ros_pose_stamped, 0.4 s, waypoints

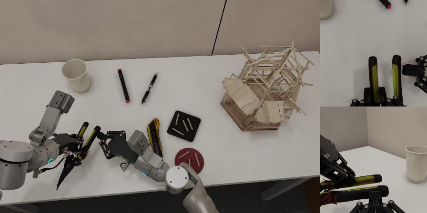R 497 197 110, 50 86 2, 86 -50 0, 0. L 483 260 118, 54 -19 -82, -33 -94 0, 14. Camera 181 21 870, 48 0 -88, 1 -100 1
right_pose: {position: {x: 0.4967, y: 0.1974, z: 0.1104}, orientation: {x: -0.606, y: -0.350, z: -0.620, w: 0.355}}
right_gripper: {position: 0.0000}
left_pose: {position: {x: 0.4833, y: 0.2597, z: 0.1183}, orientation: {x: 0.940, y: -0.160, z: 0.297, w: 0.050}}
left_gripper: {position: 0.0136}

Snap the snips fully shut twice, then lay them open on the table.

right_pose: {position: {x: 0.5007, y: 0.2034, z: 0.1104}, orientation: {x: -0.608, y: -0.349, z: -0.618, w: 0.355}}
left_pose: {position: {x: 0.4836, y: 0.2596, z: 0.1183}, orientation: {x: 0.940, y: -0.156, z: 0.298, w: 0.051}}
left_gripper: {position: 0.0000}
